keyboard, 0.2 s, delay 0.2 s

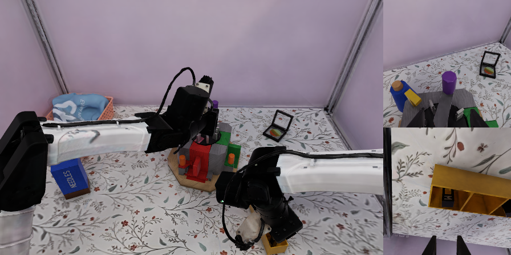R 213 583 309, 38 91 14, -39 2 92, 21. L 44 443 584, 39 35 85, 91 -1 -41, 50. Camera 679, 0 65 76, 100 0 0

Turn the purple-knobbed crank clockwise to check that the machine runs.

R> r1 s1 x1 L> r1
